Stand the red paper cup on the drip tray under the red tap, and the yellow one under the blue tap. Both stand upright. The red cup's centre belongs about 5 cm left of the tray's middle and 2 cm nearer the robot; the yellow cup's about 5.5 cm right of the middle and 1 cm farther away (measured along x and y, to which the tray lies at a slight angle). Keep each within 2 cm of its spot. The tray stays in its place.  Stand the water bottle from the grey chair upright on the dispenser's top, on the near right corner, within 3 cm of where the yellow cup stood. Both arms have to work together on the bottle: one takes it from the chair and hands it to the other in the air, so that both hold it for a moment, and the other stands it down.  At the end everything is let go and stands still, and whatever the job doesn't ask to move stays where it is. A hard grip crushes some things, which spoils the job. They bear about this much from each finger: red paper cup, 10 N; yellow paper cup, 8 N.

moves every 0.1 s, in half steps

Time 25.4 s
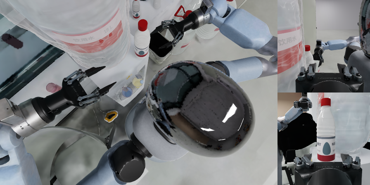C580 R518644332412508454453500588077e651632306 L481600280578527556558501419057e423624158

R539494526
R519496512
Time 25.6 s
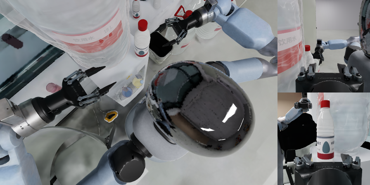C580 R521643334412508454454500589077e651632304 L481600280578527556558501419057e423624158

R506498505
hold
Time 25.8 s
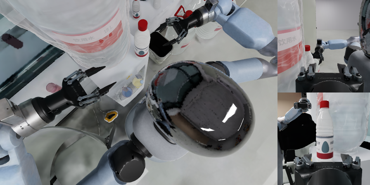C580 R521643334412508454454500589077e651632304 L481600280578527556558501419057e423624158

hold
hold
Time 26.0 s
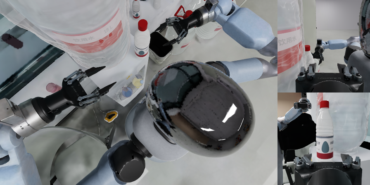C580 R521643334412508454454500589077e651632304 L481600280578527556558501419057e423624158

hold
hold
